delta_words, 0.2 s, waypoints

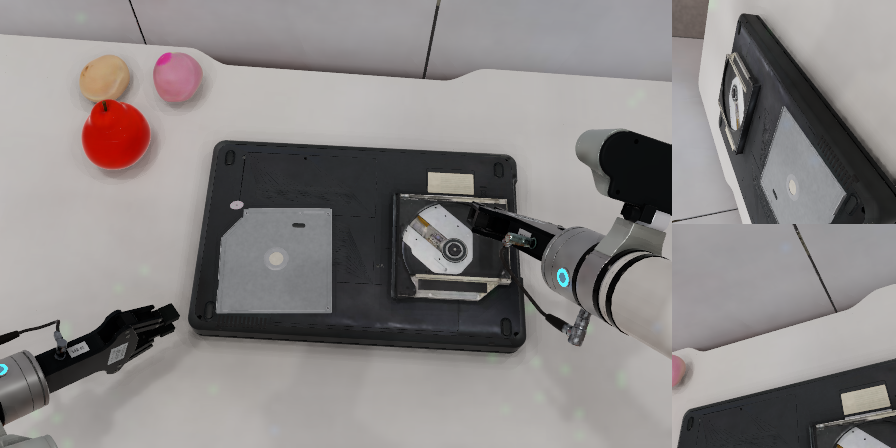R 149 604 281, -27 75 60, 93 37 -6, 19. L -182 706 205, 71 45 53, -36 89 -28, 19. Camera 782, 0 91 41, 100 0 0

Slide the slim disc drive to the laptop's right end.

R right 14 up 9 near 4 tipaway 0 open 1 L left 9 up 25 near 2 tipaway 1 open 1
